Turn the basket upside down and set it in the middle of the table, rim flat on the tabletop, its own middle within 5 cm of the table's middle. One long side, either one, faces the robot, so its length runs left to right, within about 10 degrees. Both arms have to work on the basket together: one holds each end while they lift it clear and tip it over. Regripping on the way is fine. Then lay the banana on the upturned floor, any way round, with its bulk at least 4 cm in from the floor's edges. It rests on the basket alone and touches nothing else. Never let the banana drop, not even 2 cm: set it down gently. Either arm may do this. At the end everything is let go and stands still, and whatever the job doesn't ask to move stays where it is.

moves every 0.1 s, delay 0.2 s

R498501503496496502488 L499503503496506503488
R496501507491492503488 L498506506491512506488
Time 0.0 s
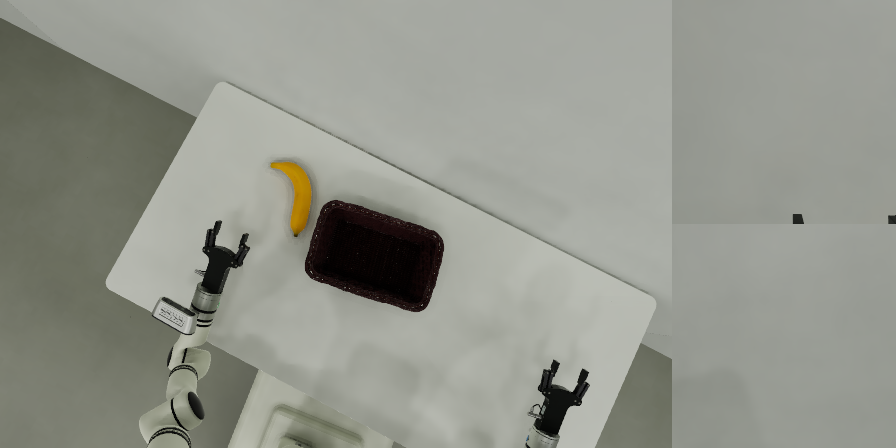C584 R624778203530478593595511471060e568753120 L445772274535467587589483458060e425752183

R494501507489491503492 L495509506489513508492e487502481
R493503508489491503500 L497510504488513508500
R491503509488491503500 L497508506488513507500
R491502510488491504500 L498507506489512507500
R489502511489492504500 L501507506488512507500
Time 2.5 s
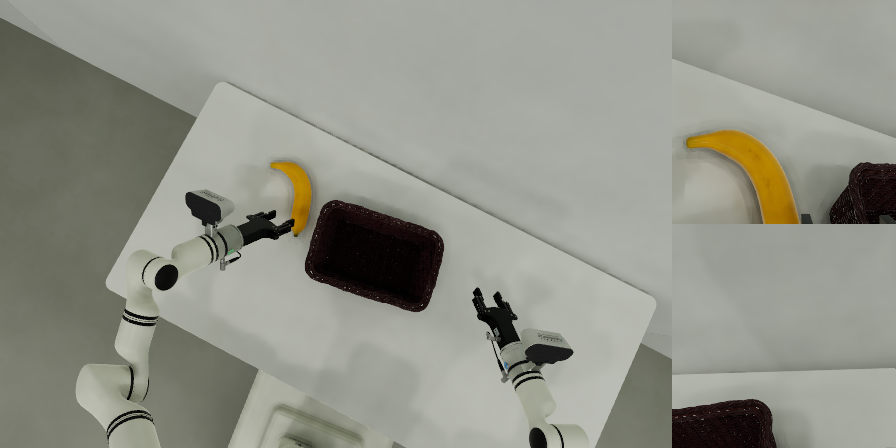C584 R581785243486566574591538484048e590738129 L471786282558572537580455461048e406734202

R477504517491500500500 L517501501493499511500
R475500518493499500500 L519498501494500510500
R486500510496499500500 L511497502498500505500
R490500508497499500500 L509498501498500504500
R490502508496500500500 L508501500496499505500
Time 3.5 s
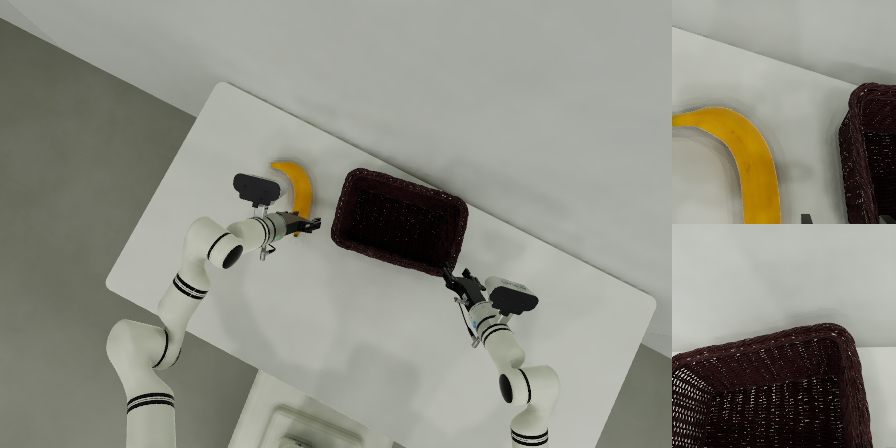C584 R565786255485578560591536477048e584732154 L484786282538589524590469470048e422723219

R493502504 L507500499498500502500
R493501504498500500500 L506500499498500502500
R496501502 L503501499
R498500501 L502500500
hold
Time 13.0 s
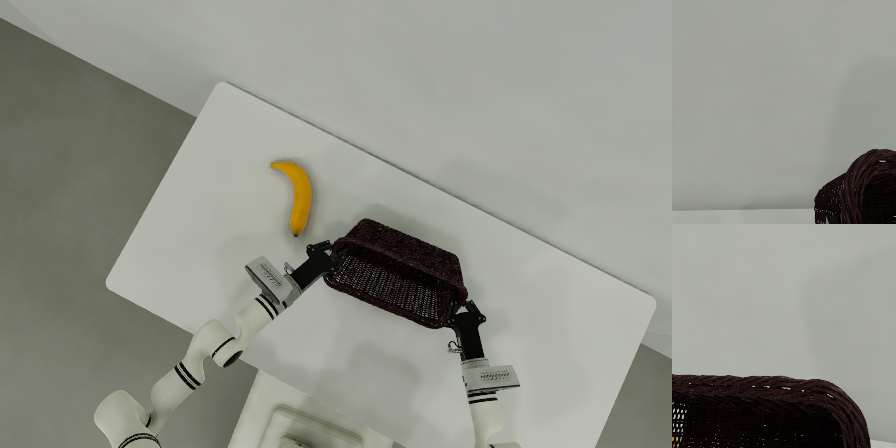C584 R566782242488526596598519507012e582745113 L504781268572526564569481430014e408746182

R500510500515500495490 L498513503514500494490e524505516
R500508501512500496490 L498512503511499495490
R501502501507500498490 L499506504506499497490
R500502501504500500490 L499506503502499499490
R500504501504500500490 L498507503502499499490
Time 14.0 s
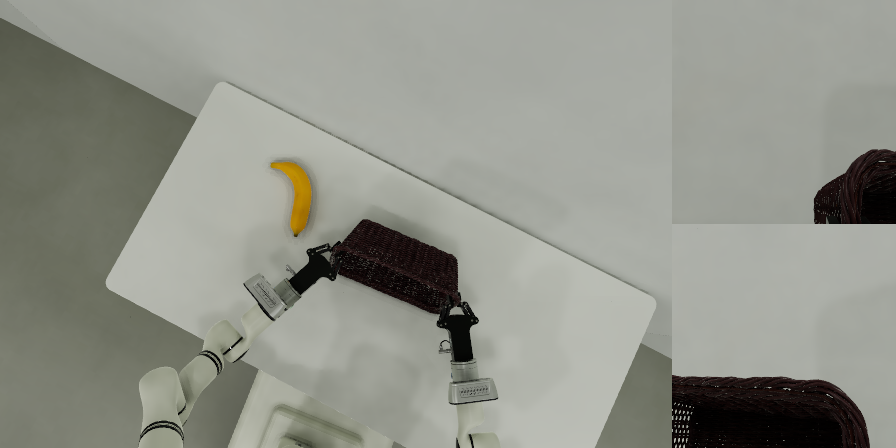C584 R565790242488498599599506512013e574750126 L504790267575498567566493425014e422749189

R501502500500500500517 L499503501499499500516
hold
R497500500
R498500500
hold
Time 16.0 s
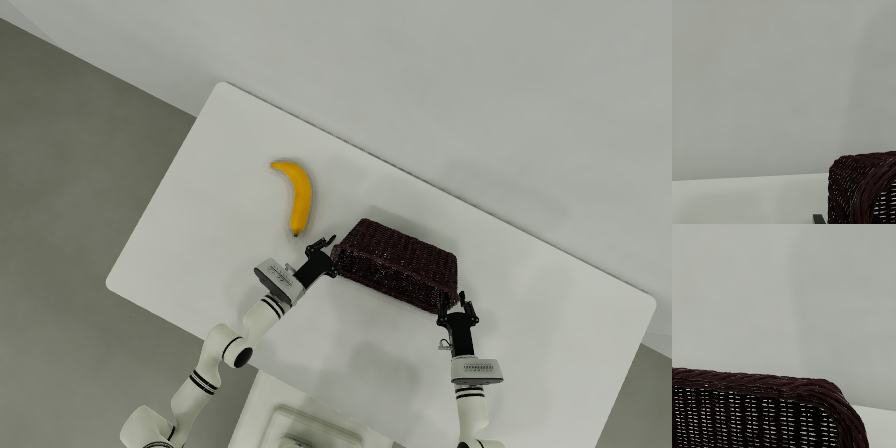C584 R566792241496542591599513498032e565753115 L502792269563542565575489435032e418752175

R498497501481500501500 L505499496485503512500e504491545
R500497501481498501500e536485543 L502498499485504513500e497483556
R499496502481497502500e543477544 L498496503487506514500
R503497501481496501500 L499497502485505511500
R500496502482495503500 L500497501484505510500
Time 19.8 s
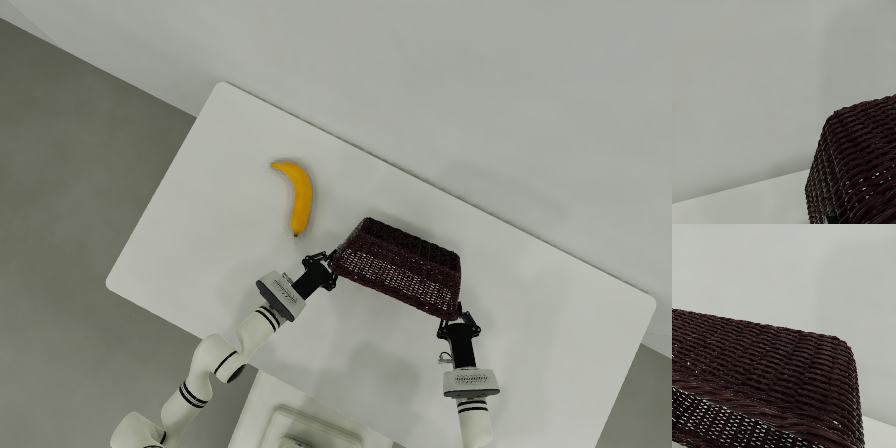C584 R563783236496541591600496506016e565753109 L501783261565541564568506427014e413751171

R495517485517501495490 L491514489516499491490
R495520484516500495490 L491516489516499491490
R495522484515500494490 L492517489516499492490
R496520485508501495490 L493515489509498496490
R496519485500503498490 L493514488501497500490
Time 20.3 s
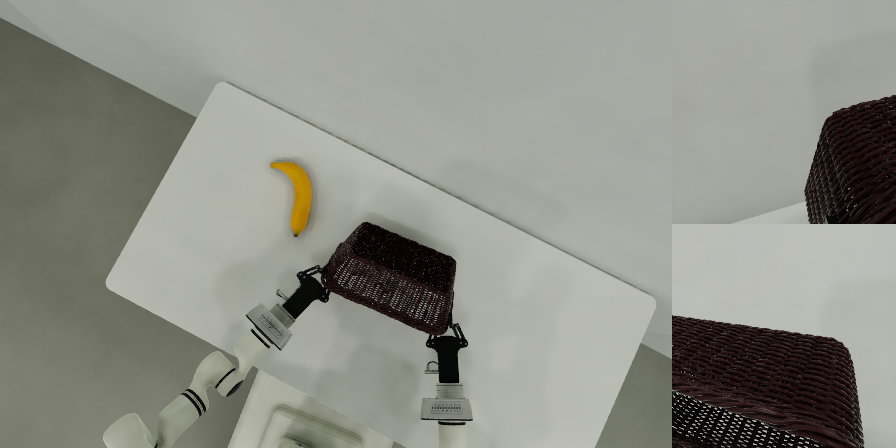C584 R560791229499513599599484503016e563751102 L498793255568513572570517430014e409750168

R496515484496504499490 L491512487497495502490
R494517481493505500490e486498484 L489515484495494504490
R495513489494501504540 L493515490492499502540e490496495
R498508497495496508540 L497512498490503499540e485494514
R496509498493496506538 L498510499490502501538
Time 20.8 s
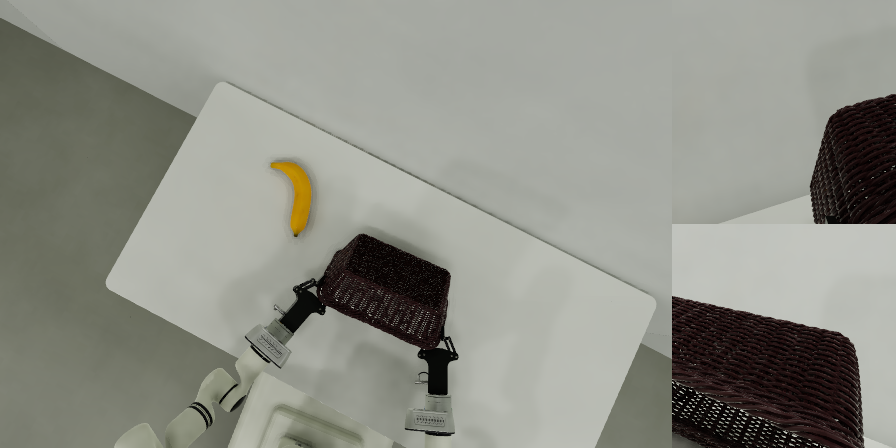C584 R558799222504514599598480499018e559752101 L495799248565512575572521434018e413751163

R493515493489499505518 L499514492488500504519
R490523488486501506505 L497523486486499506506
R492525486486502506500 L495526485486498506500
R492525487487501504500 L495526485488498506500
R493523488488501502500 L497523486490499507500
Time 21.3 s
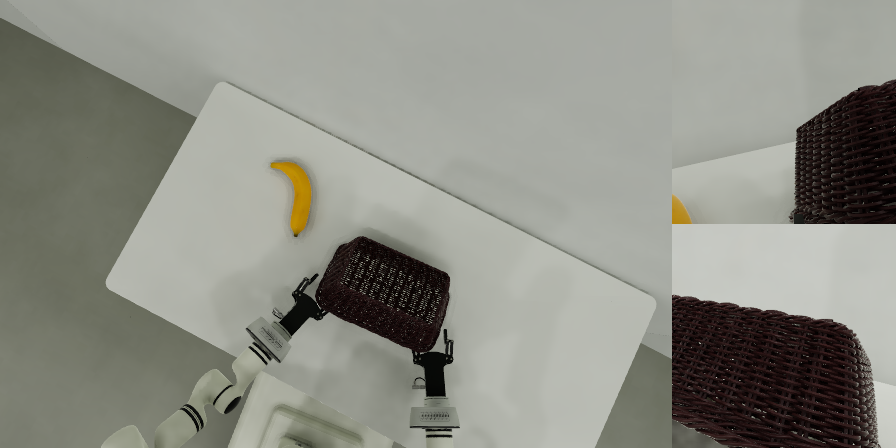C584 R555808218499532595600491504058e560751097 L494808244565532569570511430059e408749162

R495519491490501501500 L498518490492499506500
R495515494492500501500 L499515491493499504500
R497511495495500500500 L500512493495500502500
R498509495497500500500 L499509495
R495505489 L496505489
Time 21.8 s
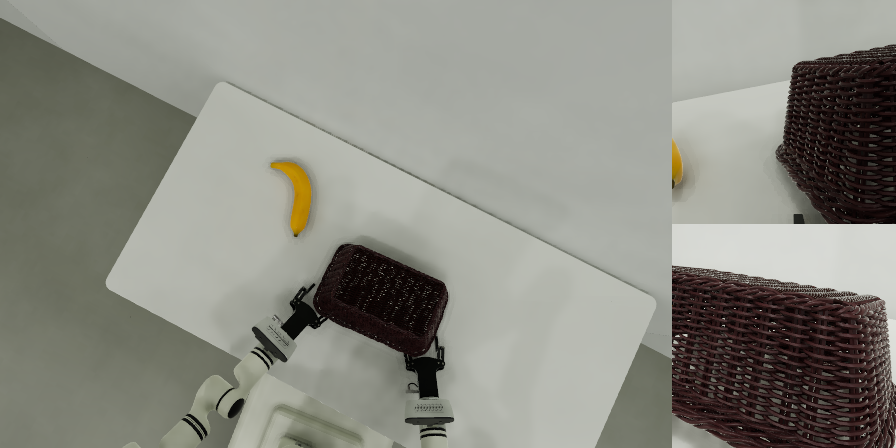C584 R552818213499549587600495504058e553751095 L491818239559549564570508429059e410749155

R492502483 L493501483
R490500479 L491500480
R491500479 L490499481
R492500480 L490499482
R492500481 L491499482
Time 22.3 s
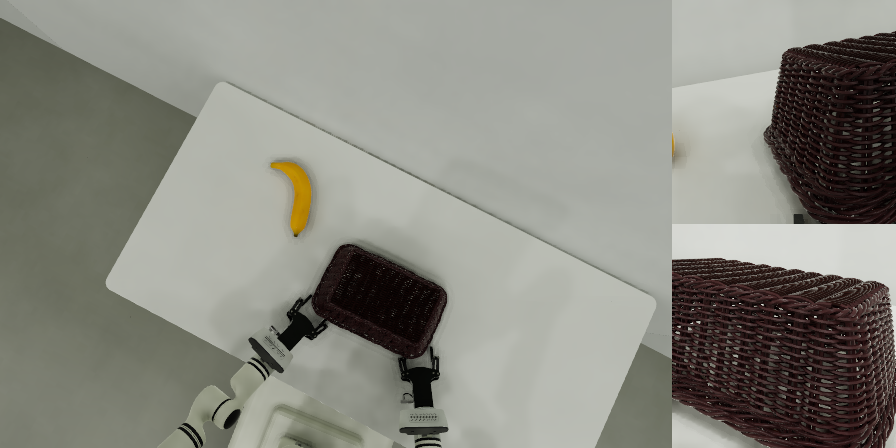C584 R549820206499551586600495504058e551749090 L489820231560550563570507429059e408747152

R494491482 L490491484
R496484482 L489484486
R502466487 L487467493
R507453490 L486454498
R508467496 L490469501
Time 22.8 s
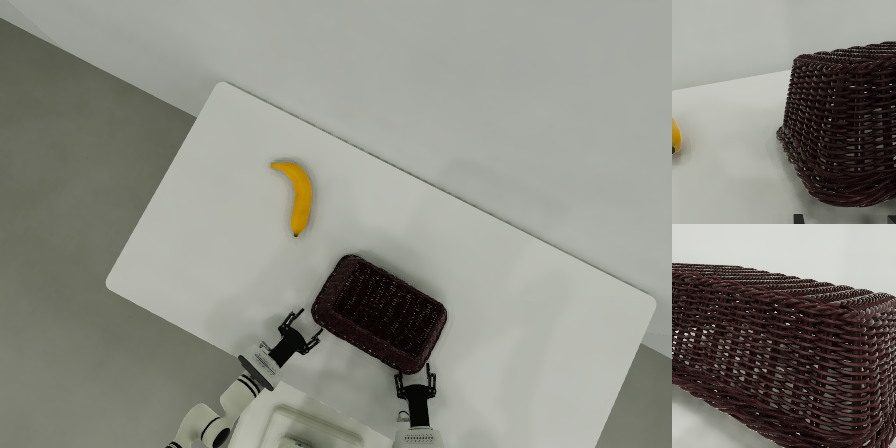C584 R547817198499551586600495504058e549744083 L485817224560549564570508429059e404743146

R503491497 L495495497
R499502497 L499502498
hold
hold
hold
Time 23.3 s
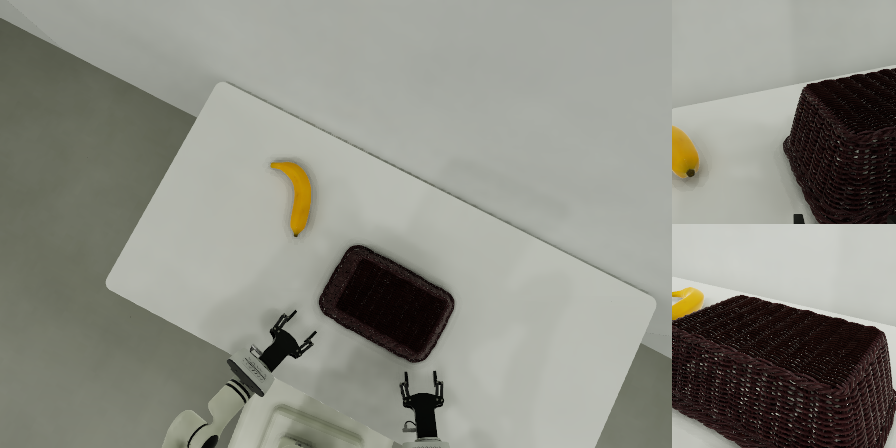C584 R549805195499551586600495504058e548739077 L481805223559550563570508429059e400738140

hold
L492495512495499499500
L485490523491499499500
L484486527492500498500
L486490527492499498500
L486491531492498498500
L490491530492498498500
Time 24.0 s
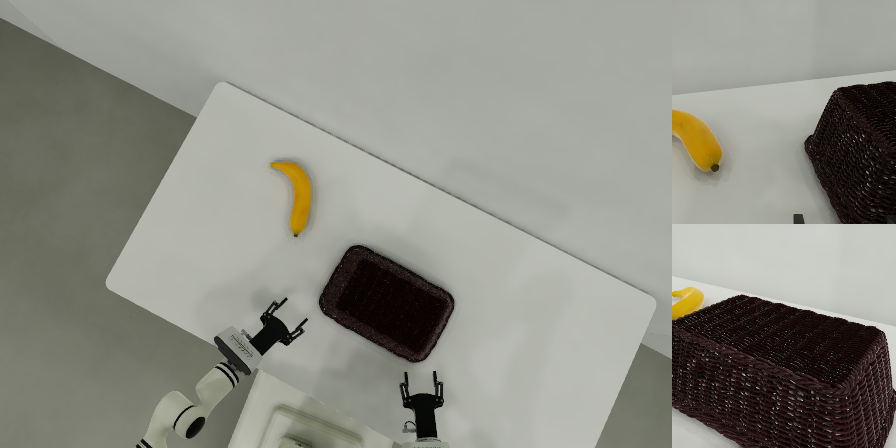C584 R549805195499551586600495504058e547739077 L475802232559555559572497430059e395737147

L492493532492496499500
L494496533492494499500
L498496532493494499500
L501498533494492500500e525522519
L503500536495490502500e536527518
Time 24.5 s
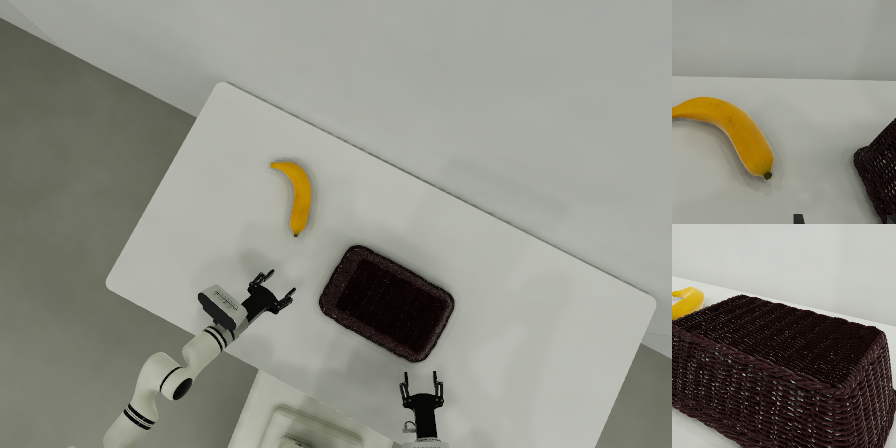C584 R549805195499551586600495504058e547739077 L469799249556562555578485439059e394739161

L508501527495490501500
L511501528496490502500
L510504532495487504500
L511501523497491503500
L515502522498492504500
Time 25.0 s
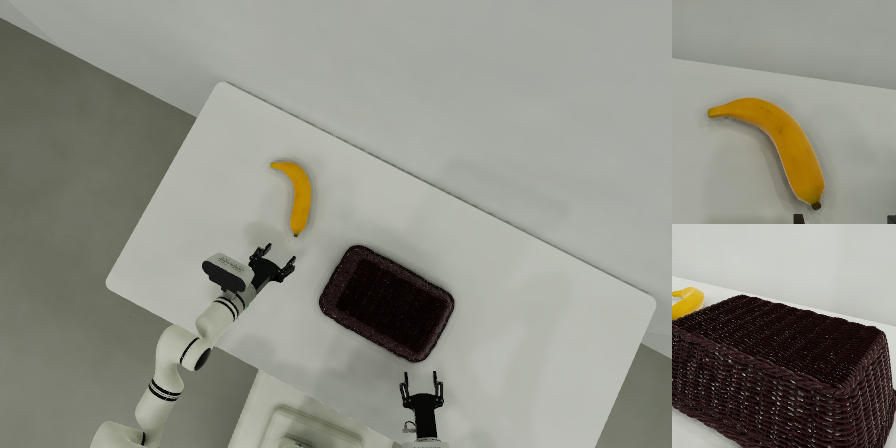C584 R549805195499551586600495504058e547739077 L468800265541570559589484457059e408748171

L511508529497487506500
L514502520499492504500
L516501516498494503500e516495527
L510506519497490505500e516492532
L510502523499492507500
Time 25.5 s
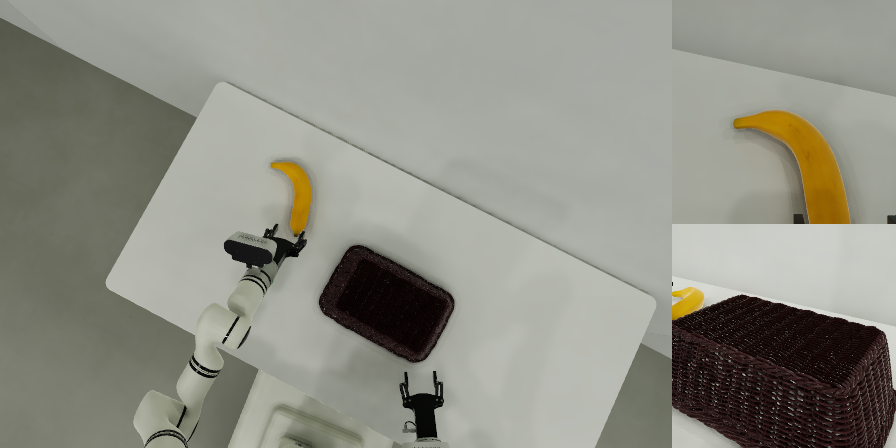C584 R549805195499551586600495504058e547739077 L473803277525575561596489475059e424752183

L509499512500497503500
L509501508499497502500
L506504509498495503500e508491519
L510502509499497503500e507489521
L505499510500498503500
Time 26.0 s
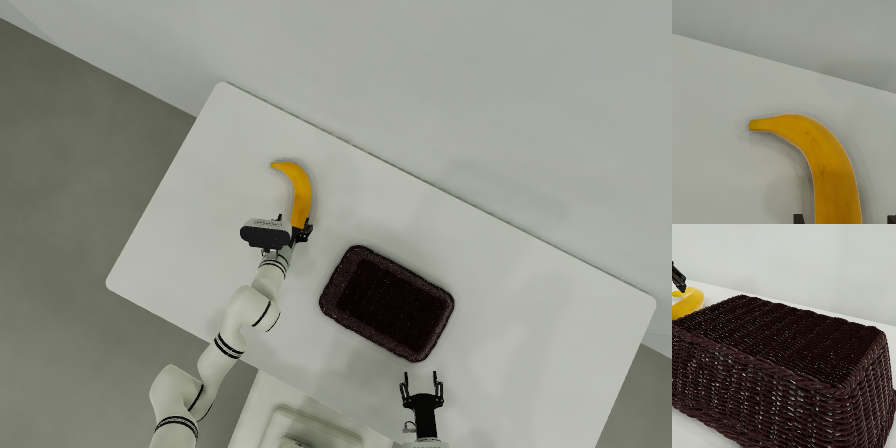C584 R549805195499551586600495504058e547739077 L476805284511579561599495488059e432749194

L503500508500497502500
L505501507500497501500
L506502505499497502500e506491514
L506501506499498502500e506489516
L503498507
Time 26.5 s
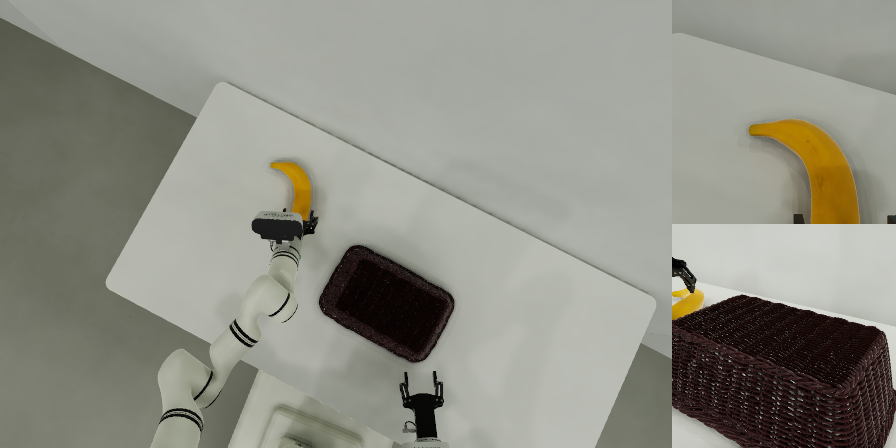C584 R549805195499551586600495504058e547739077 L478806288505580560600499493059e436745201

L501499503
hold
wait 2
L502510511500496499500
L502520522500493499500
L506524523501496500500
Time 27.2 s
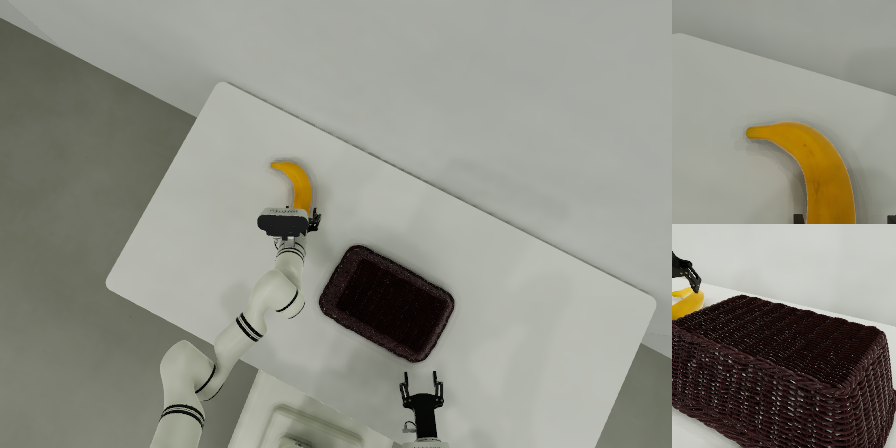C584 R549805195499551586600495504058e547739077 L478807290502580560600500496059e438742205

L508525521
L506521514
L506513510
L507505505500500499460
L506500501500500500460
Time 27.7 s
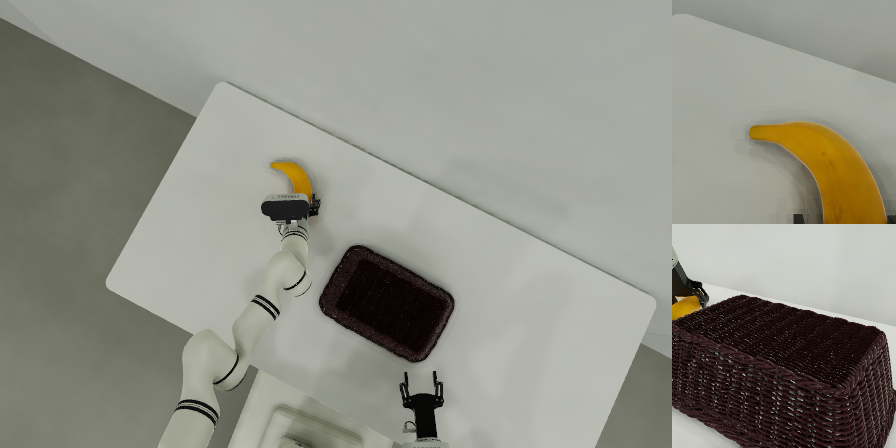C584 R549805195499551586600495504059e547739077 L478820300499580560600500502059e449735210

L505499500500501500460
L502501499500501500460
L502500499500500500460
L501500499500500500460
L501493499
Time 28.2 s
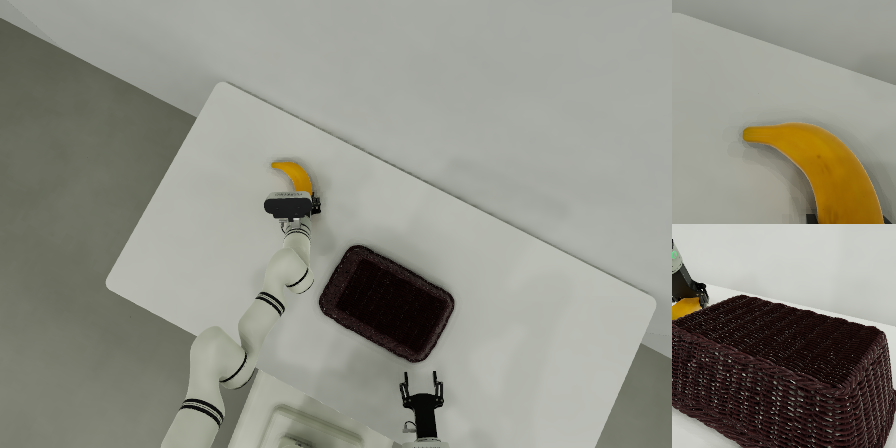C584 R549805195499551586600495504059e547739077 L479820301499580560600500502041e452733211

L500486500
L497473501
L496462501
L496475501
L494494501e492497504
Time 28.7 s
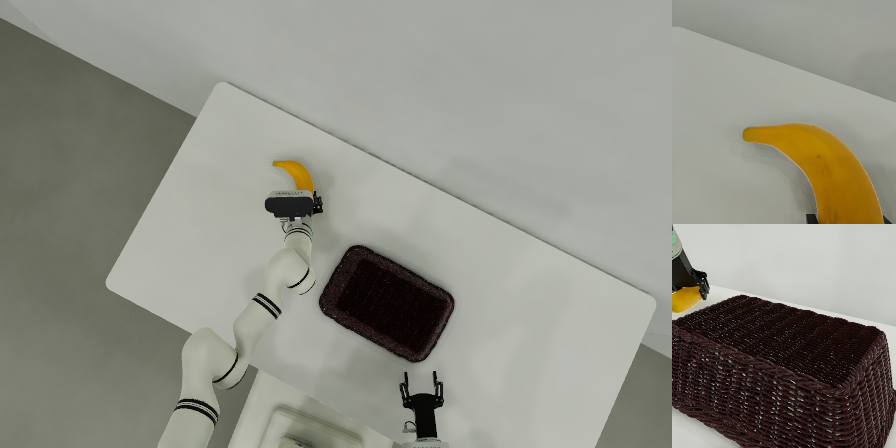C584 R549805195499551586600495504059e547739077 L481812300500580560600500501041e448735211

L496502499e495497504
L497498502
L499498502
hold
hold
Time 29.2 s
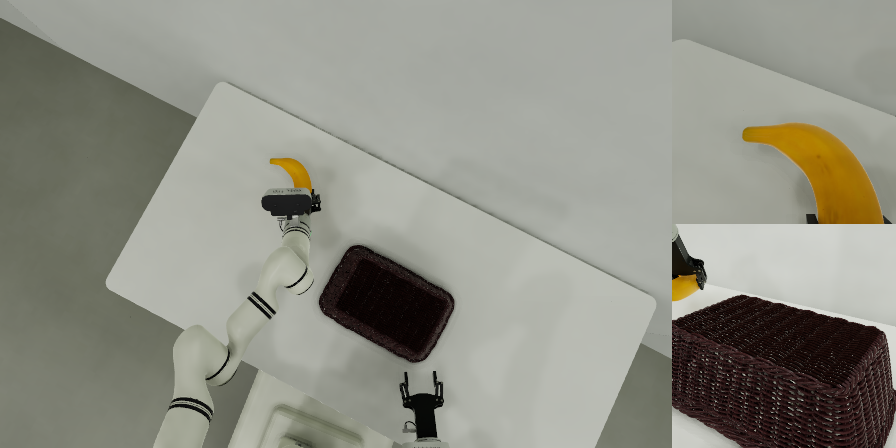C584 R549805195499551586600495504059e547739077 L480808300499580560600500501041e445734212

hold
L501486499500505500490
L503472497500509500490
L500473497500513500490
L499481494500516500490
